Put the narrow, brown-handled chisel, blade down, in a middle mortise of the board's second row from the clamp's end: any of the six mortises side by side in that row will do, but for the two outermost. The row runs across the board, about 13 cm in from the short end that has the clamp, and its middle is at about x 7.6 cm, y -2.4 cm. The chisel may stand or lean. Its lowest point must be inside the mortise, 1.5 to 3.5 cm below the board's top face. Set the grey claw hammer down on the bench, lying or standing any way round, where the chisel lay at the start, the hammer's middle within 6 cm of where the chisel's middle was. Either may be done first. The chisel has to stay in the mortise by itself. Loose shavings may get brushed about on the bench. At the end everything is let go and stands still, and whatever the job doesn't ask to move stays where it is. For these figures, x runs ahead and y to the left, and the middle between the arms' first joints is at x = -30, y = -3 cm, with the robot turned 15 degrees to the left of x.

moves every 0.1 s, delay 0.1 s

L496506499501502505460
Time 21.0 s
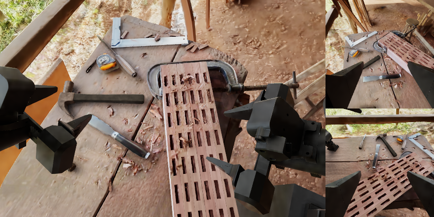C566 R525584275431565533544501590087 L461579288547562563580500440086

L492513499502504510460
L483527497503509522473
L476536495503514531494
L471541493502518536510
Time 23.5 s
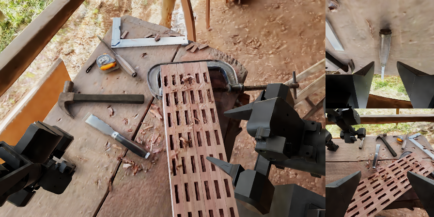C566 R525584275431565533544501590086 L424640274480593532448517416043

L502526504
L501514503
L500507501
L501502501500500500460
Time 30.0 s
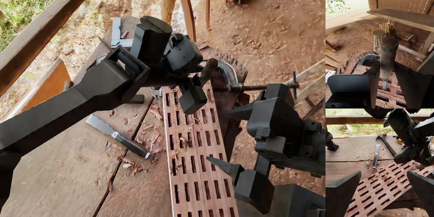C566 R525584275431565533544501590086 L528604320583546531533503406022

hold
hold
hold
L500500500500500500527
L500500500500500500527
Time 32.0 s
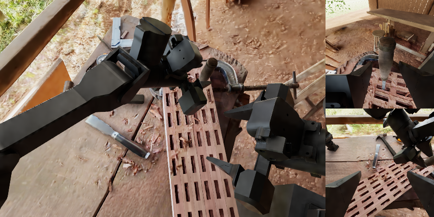C566 R525584275431565533544501590086 L528604320583546531534504406054

L451502498491485500500
L444508506481477500500
L445512513474473499500
L448514517470470498500
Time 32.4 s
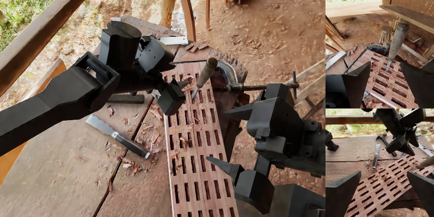C566 R525584275431565533544501590086 L510605320575552541554488417057

L451516518470468498500
L454515517471467498500
L454515516471467497500
L454515513472466497500
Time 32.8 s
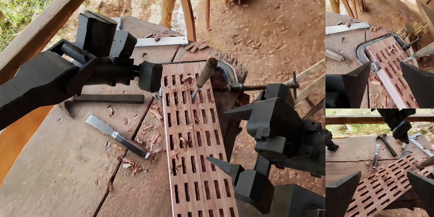C566 R525584275431565533544501590086 L491610327556569546582460459057

L454515511473465497500
L455515509475464497500
L455514508476463497500
L454514504476462498500
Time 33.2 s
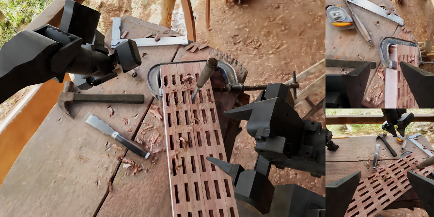C566 R525584275431565533544501590086 L475615331540581542587452511057

L455513502477462499500
L455514499478461500500
L456514497479461501500
L456515493480461502500
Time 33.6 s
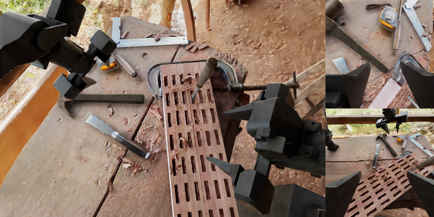C566 R525584275431565533544501590086 L457621332521593530565463566057

L456516491481460503500
L460522490482463504500
L464526490483467505500
L478524493488480504500
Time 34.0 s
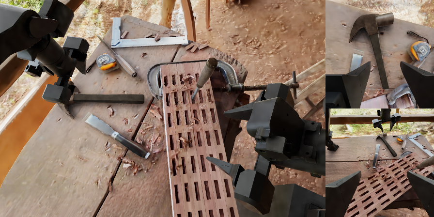C566 R525584275431565533544501590086 L438629329504600509515491598057

L489521495493490502500
L497511498497497501500
L499504499
hold
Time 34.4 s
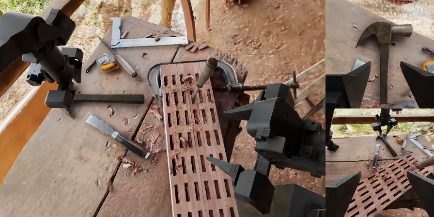C566 R525584275431565533544501590086 L434636327500600500502500600057

hold
hold
hold
L499511501
L497523501501499500500
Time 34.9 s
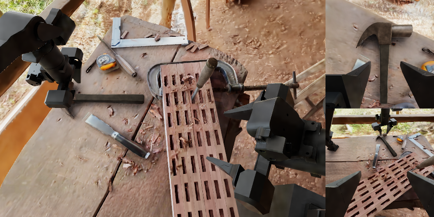C566 R525584275431565533544501590086 L434636327500600499502501600057

L498534500
L499539500
L500525500
L500513500
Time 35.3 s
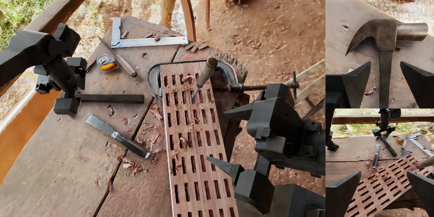C566 R525584275431565533544501590086 L433649327500600501501499600057

L500503500500499500460
L499503499500499500460
L500502500500500500460
L500501499500500500477
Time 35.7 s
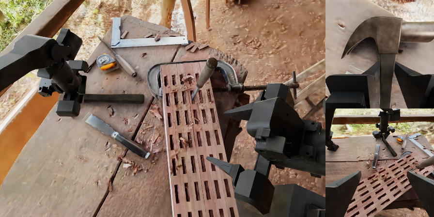C566 R525584275431565533544501590086 L433651327500600500500500600023

L500500500500500500478
L500501500500500500478
L500500501500500500478
hold
hold
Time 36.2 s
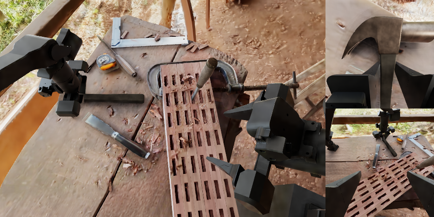C566 R525584275431565533544501590086 L433651327500600500500500600023

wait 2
L500497499
L499494499
L497481492500505500490
L495468487500509500490
L491461480501517500490
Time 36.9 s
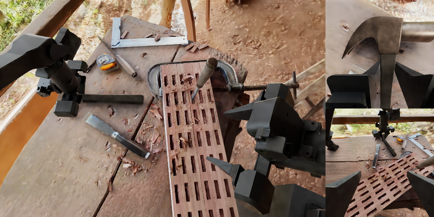C566 R525584275431565533544501590086 L432648325500600499504501600022

L489461476501524500490
L488471473501528501490
L489478474501529500490
L489486474500529500490
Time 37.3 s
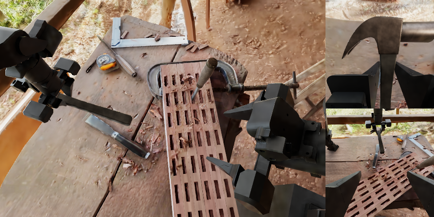C566 R525584275431565533544501590086 L428635315499600499535501594022

L489490475500530500490
L490496475500530500490
L491500476501529500490
L491506477501529500490
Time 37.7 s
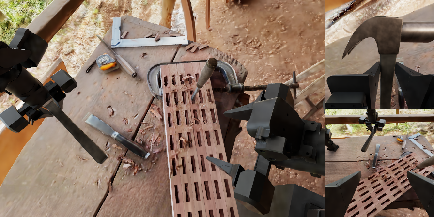C566 R525584275431565533544501590086 L423632305499600499570501572022

L492510477500530500490
L492518479500529500490
L493525480501529500490
L495531484501522500490
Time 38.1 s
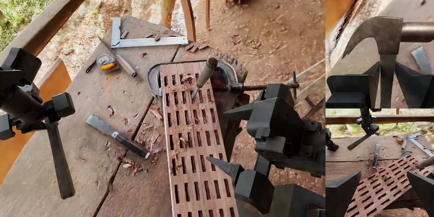C566 R525584275431565533544501590086 L420638296499600499592501538022

L496534489500516500490
L498525495500508500490
L499516498501504500490
L500506501
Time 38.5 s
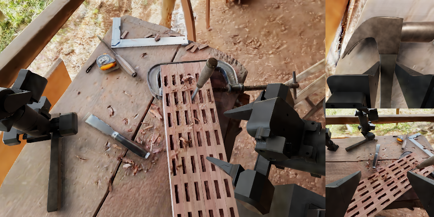C566 R525584275431565533544501590086 L418650292499600500598501519022

L500503500
hold
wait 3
L500501499500500500526
L500501499500500500526
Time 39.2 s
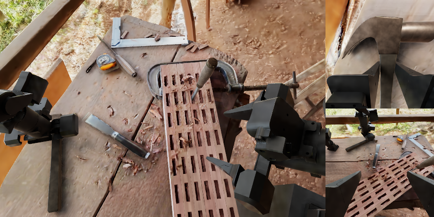C566 R525584275431565533544501590086 L418651292499600500598500519023

L500501499499500500524
hold
hold
hold
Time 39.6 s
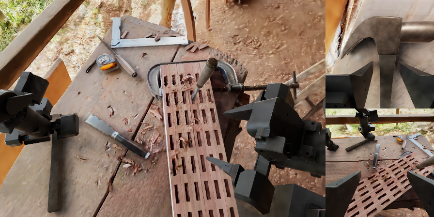C566 R525584275431565533544501590086 L419651292500600500598500519047

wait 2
L500490500
L500479501
L500462501
L500452500
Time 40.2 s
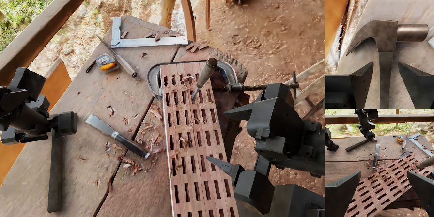C566 R525584275431565533544501590086 L419645292500600500598500519047

L500451500
L500455499
L500468500
L500479500
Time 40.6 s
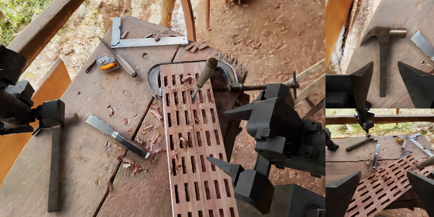C566 R525584275431565533544501590086 L419627292500600500598500519047

L500492500
L500497500
hold
hold
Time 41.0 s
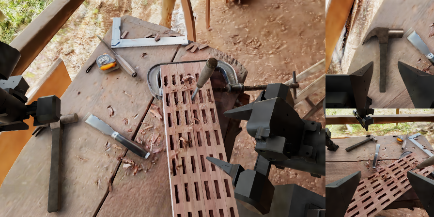C566 R525584275431565533544501590086 L419623292500600500598500519047

hold
hold
hold
hold
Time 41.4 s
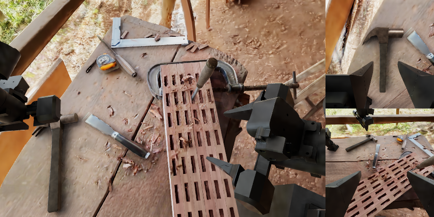C566 R525584275431565533544501590086 L419623292500600500598500519047

hold
hold
hold
hold
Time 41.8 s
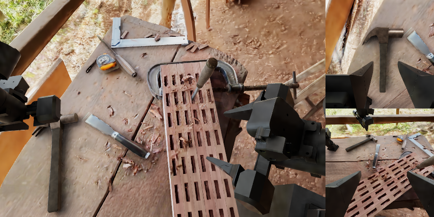C566 R525584275431565533544501590086 L419623292500600500598500519047

hold
hold
hold
hold
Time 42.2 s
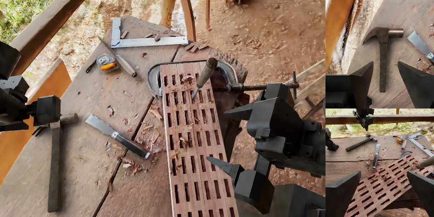C566 R525584275431565533544501590086 L419623292500600500598500519047

done
